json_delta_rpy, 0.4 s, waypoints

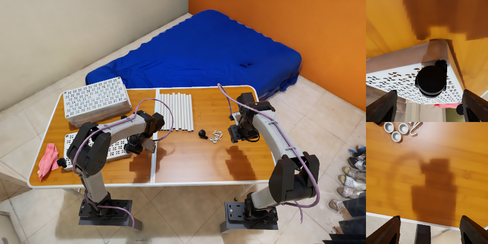R 275 -262 167, 9 2 -100, 25 -97 0, 54. L 273 227 91, 9 53 -84, -99 12 -2, 61. Camera -137 -37 947, 53 2 -85, 2 -100 -1

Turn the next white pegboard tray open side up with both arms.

{"left": {"position": {"x": 9.5, "y": -5.5, "z": 43.0}, "rotation": {"roll": -1.0, "pitch": -6.9, "yaw": 9.6}, "grip": 0.69}}
